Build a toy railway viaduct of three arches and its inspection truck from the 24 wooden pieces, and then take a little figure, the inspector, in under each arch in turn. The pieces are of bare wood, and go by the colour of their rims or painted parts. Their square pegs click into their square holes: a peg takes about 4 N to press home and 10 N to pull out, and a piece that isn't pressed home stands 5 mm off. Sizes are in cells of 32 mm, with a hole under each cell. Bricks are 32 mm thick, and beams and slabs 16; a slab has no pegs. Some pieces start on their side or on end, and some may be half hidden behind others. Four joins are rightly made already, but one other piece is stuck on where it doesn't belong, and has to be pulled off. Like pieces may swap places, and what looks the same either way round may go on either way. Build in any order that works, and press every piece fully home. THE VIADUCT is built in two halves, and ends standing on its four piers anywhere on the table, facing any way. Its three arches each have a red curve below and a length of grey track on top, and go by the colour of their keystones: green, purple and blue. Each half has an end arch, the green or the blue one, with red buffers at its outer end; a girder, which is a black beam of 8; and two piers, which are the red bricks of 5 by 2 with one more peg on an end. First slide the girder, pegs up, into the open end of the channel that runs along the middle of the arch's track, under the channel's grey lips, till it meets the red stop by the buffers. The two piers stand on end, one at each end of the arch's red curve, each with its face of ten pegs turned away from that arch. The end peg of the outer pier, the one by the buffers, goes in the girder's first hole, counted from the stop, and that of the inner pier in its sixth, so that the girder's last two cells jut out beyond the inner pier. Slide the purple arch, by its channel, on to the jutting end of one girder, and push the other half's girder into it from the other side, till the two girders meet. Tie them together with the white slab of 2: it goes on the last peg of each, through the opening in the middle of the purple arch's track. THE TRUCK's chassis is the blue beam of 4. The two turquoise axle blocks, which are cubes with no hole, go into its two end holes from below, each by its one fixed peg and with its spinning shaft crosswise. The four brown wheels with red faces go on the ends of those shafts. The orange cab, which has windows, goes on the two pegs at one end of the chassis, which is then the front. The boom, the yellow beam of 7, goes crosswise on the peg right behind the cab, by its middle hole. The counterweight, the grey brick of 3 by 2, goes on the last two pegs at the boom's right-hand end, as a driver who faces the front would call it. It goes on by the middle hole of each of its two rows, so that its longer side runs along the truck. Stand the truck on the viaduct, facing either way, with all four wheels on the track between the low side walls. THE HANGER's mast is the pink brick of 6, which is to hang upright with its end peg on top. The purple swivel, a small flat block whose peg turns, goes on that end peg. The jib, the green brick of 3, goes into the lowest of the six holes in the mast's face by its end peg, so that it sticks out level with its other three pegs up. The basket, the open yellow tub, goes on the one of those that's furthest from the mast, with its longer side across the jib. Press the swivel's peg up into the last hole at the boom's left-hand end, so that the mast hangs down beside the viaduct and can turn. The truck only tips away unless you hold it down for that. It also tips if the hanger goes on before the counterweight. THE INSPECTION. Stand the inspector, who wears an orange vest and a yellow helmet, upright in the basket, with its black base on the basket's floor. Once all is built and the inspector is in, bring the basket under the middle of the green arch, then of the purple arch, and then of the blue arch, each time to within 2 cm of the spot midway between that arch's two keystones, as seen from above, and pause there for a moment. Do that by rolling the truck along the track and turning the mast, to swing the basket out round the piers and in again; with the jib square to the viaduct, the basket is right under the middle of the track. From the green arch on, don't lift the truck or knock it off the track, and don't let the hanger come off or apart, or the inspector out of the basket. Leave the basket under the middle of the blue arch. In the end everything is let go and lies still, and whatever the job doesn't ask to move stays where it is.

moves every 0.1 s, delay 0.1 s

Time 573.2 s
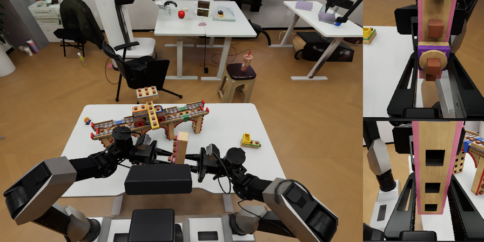C551 R500636314401494512512508599031 L497636314599506488488491401031

R503501501 L494500506
R503501501 L493500507500497500490
R504501501 L492500508500497500490
R504501501500502499490 L491500508500496500490
